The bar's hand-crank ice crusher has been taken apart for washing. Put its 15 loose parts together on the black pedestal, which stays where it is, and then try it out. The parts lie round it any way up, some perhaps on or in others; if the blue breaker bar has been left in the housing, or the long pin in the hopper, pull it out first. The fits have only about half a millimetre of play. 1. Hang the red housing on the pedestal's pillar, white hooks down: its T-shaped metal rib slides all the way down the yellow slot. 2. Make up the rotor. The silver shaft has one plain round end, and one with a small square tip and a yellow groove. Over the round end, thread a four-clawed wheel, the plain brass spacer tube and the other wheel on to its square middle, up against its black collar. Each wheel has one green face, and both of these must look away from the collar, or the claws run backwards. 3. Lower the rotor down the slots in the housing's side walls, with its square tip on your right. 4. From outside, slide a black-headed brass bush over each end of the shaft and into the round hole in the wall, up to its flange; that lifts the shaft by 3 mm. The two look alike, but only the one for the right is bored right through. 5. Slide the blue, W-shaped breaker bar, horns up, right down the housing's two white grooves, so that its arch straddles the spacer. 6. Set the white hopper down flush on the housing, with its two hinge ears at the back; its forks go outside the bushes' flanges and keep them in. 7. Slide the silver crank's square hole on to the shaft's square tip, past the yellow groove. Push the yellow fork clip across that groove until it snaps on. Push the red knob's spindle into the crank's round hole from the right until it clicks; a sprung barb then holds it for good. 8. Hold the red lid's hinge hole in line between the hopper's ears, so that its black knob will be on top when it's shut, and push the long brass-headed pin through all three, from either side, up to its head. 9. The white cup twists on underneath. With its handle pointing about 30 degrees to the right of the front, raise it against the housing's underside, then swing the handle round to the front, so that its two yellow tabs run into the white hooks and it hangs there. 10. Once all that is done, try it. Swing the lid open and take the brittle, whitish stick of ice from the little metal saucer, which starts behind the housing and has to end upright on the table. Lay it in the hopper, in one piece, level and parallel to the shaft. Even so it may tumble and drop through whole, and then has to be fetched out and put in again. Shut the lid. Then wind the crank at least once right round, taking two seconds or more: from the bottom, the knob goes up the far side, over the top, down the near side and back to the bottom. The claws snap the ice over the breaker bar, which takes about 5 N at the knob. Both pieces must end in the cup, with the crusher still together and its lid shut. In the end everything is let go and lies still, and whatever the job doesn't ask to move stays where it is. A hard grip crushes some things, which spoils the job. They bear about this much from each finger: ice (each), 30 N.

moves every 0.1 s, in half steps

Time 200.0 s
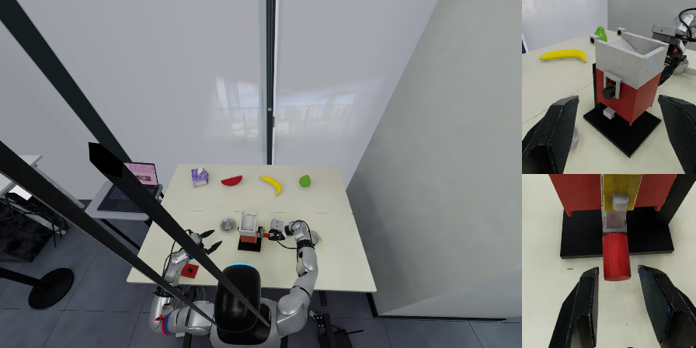C548 R503736359421561509512502599030e540699310 L451705344578513561562498422060e409708272

R492500496
R496502498
R510492498 L492498496498482504478
R522480497 L484496491496466506478
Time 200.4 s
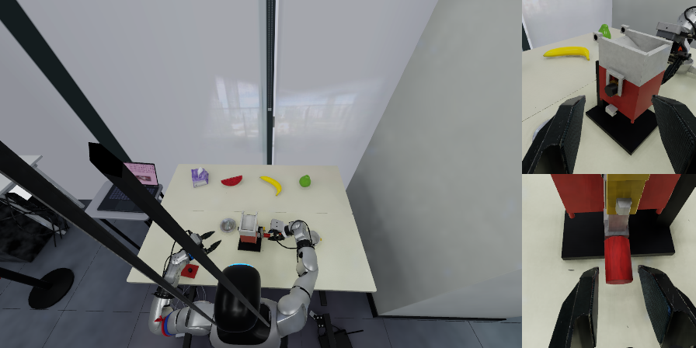C548 R503736358421561508512501599030e540698310 L450706344574515566567498426045e409708270

R538462496 L471490475496448508488
R546448496 L461486468498440510500
R536456500498518506500 L446492456500436510500
R522470505498538510500 L438498449500434510500
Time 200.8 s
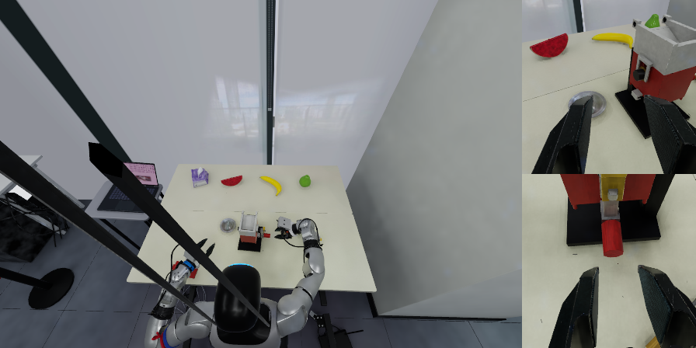C548 R512730358422561513519502598030e546696307 L442706338544520587589500455038e410707256

R523482511495556512500 L429514443500432508500
R527484517492566510500 L429526439498432508500
R541492524490572502500 L429546441496432506500
R551500524486574495500 L437550445502436500500e511406439
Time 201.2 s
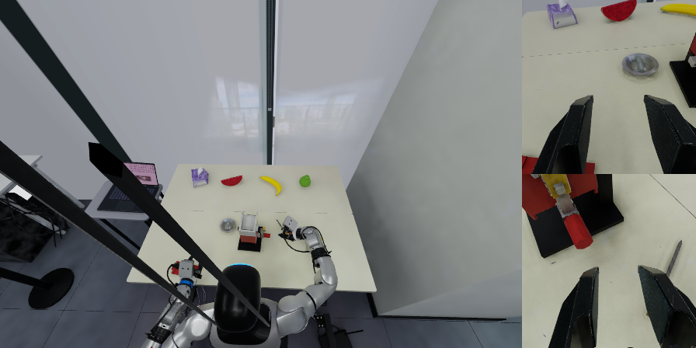C548 R519730361432561541556507582030e554696299 L428715327503529596600505495038e415696239

R557520523481572483500 L442554455512434493500e538518462
R559538521479568475500 L446584450500434494500
R549556514479558469500 L460612454488440495500
R537560510480546467500 L466626457482442495500
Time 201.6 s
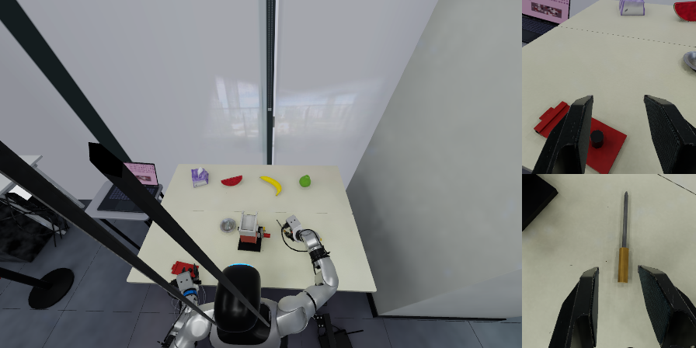C548 R528738365463575554584504554030e555696298 L417728320465526590593500536038e423704235

R520536505489526478500 L480620467482452497500
R514514503496514490500 L491612472482462497500
R510502500500506498500 L501572480486480499500
R504500500 L505534488492492500500
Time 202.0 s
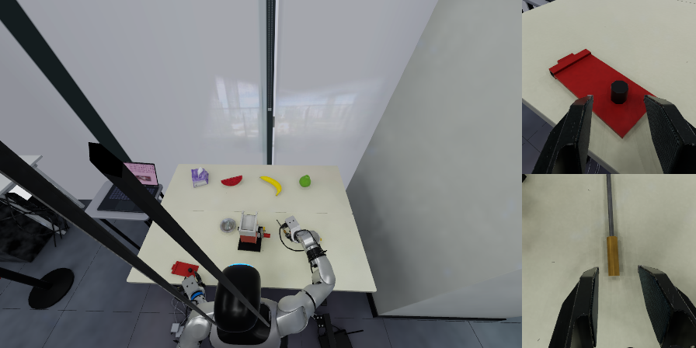C548 R530741365472580554589499546030e553697300 L414743317448533578584502555038e430715237

L508510492
R502496502 L508504496
R502496502 L508504496
L508502496
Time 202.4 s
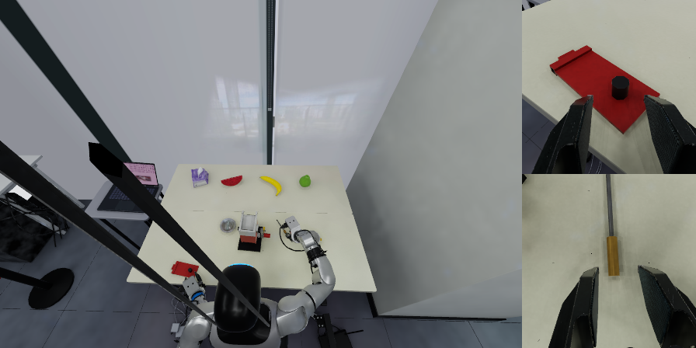C548 R530741365472579554589500546030e553697300 L415744317447534578583502555038e430715237

L506502496
L504500496
hold
hold
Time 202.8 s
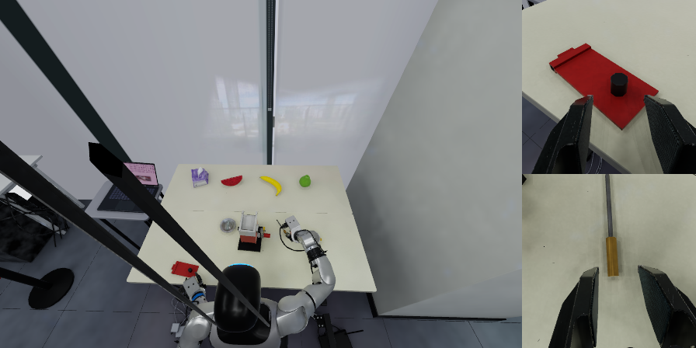C548 R530741365472579554589500546030e553697300 L415744316447534578583503555038e430715237

hold
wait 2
R496512506
R490524510
R489536515500498498500 L495512512
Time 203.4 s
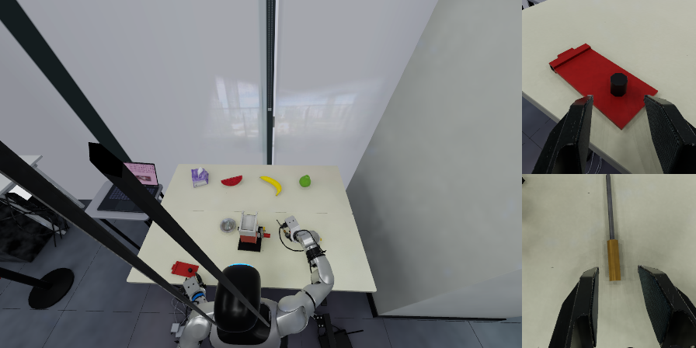C548 R529743366471579555589501546030e552699301 L415744316447534578583502555038e430715237

R489536517 L487522523
R493530516 L483528527
R493526516 L481526525500498500500
R493522514 L483520525
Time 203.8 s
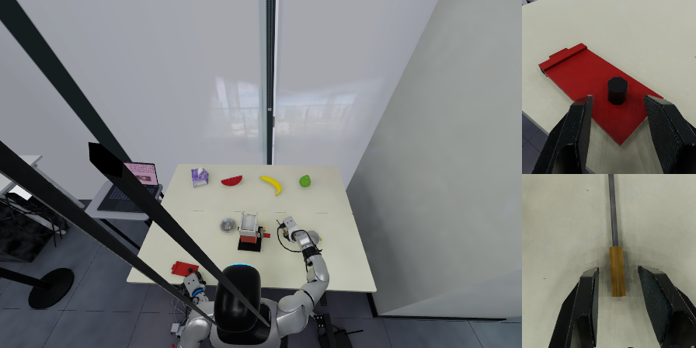C548 R528748369471579555589500546030e549701303 L413747321447533578583503556038e430718241

R493520514 L481514523
R494514510 L485510515
R496510508 L488508511
R496506504 L494504508
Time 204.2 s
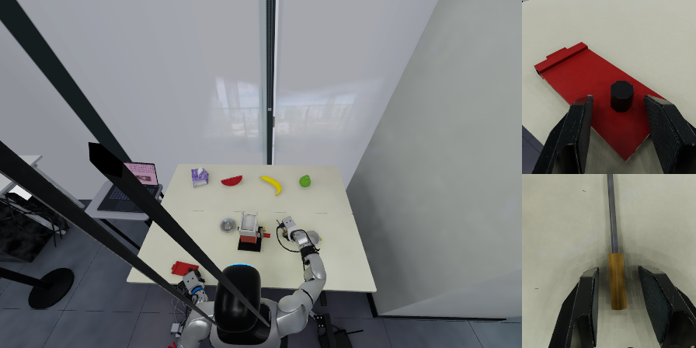C548 R528751370472579555589500545030e547702304 L411749323446533577582503556038e429720243

R496504502 L496502506
R494502502502496498470 L496500504500500500461
R494500502502496498470 L496500504500500500461
R494502500500496498484 L498500504500502500477
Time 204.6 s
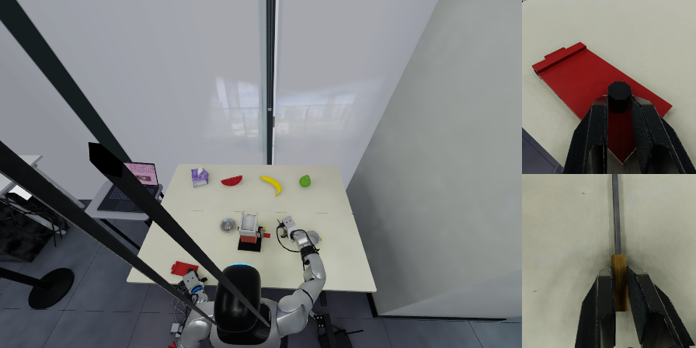C548 R527751371472578555589500546011e546702304 L411749323446533577582503556015e429720243

R496504498500498498490 L498500504500502500485
R498502498500498498490 L498500504500500500485
R498502498500498500490 L498500502500500500485
R498496498 L498494500
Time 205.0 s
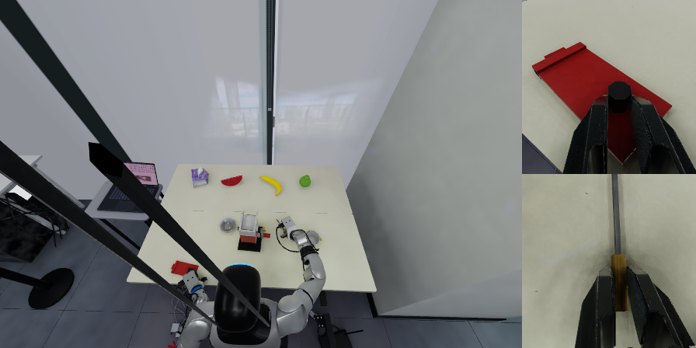C548 R527751371471578555588499547011e546701304 L411749324446534577583503556015e429720244

R500488500 L498486500
R500466500 L500462502
R502444502 L502444500
R498452502 L500458498
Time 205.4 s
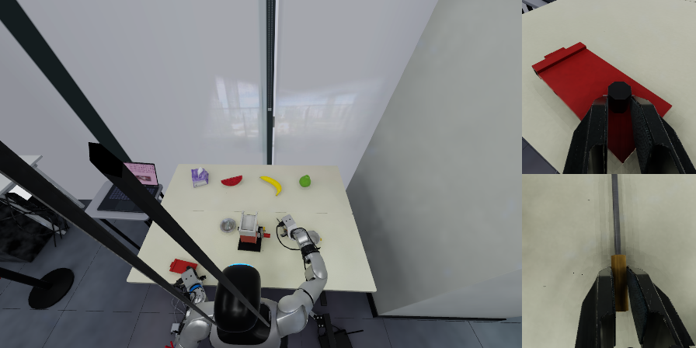C548 R527746370472579554588499548011e547700304 L411744324447533578583503555015e427718243

R496474502 L500478498
R498490502 L498494498
R502490504 L498496498
R500490504 L500496498
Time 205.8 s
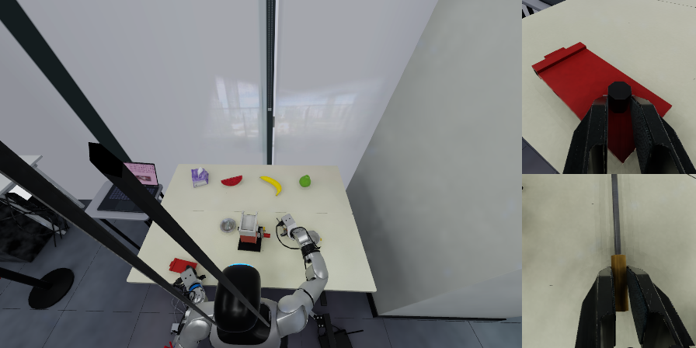C548 R527745370471579554588499548011e548699304 L411742324447534578583502555015e426718243

R500490504 L500496498
R502492504
R500496502
hold
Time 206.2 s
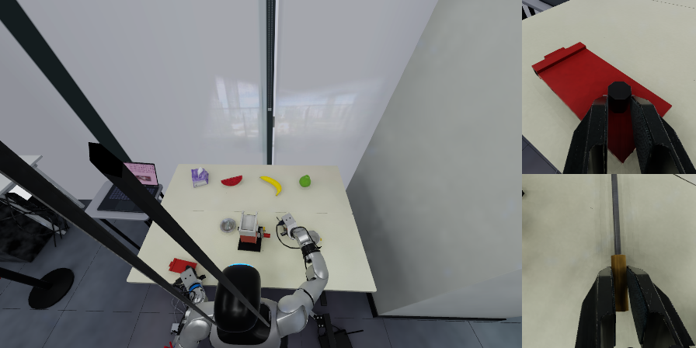C548 R527744371471579555588499547011e548698304 L411742324447533578583502556015e426718243

hold
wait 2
R496478502516490495490 L517482525500510494490
R490458502532482493490 L536462550499520488490
R480436503548466488490 L559442575499530482490
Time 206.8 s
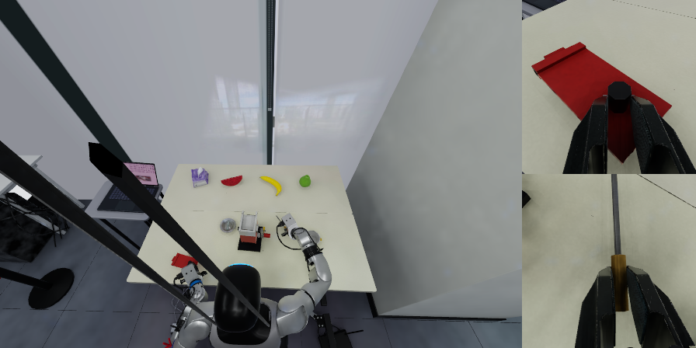C548 R526739371469573561585491553011e551698301 L415737330454535582587499549015e423718248

R468424503555456486490 L572434583497536480490
R468416505557448481490 L582432582497540480490
R466418502553444478490 L586434578495542480490
R468422501547442472490 L589436574493544482490
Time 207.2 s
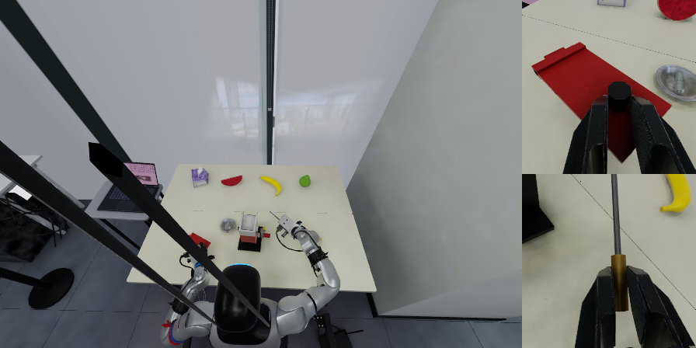C548 R522724371456555571563463568011e556695297 L430722345480536591596490526015e416718267

R470426497543442468490 L591436570493546484490
R474426499538440464490 L595440564491548486490
R480432499534442460490 L599442560491552488490
R486444499526448461490 L602440551492556490490
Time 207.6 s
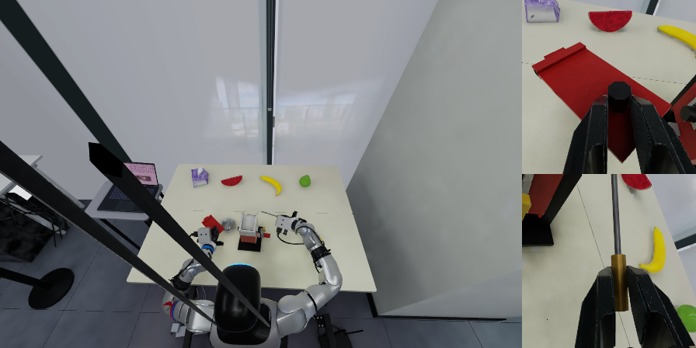C548 R516710371442549565526436573011e556690298 L447708357510537592599484495015e414711288

R490454498520456463490 L608440545492560492490
R498478498511474477490 L615442529494566498490
R500498498504490490490 L617444517494570502490
R502508498 L608462491494574506490
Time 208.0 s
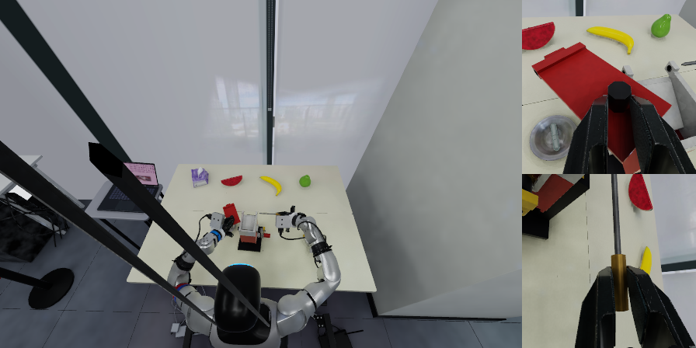C548 R515704371439552559507429570011e555687300 L468697361546538580588485456015e418701302

R502508500 L601476473494574510490
R504508502 L576498457499564514490
R504508502 L560508449501556514490
R502506502 L531506467502534508490
